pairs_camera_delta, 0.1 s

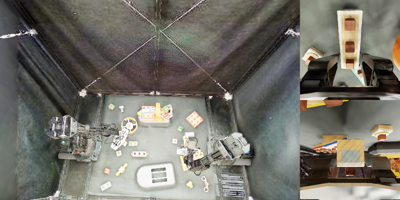R 247 284 1161, 1 -54 84, -100 -3 -1, 31. L -184 307 1198, 8 48 87, 53 -76 37, 31. Camera 1228, 0 -44 -90

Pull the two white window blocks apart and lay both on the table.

R: position x=+9 y=+9 z=+15 rotation rx=+1.2 ry=+1.1 rz=+0.3 grip=-30 | L: position x=+0 y=+0 z=+0 grip=-31
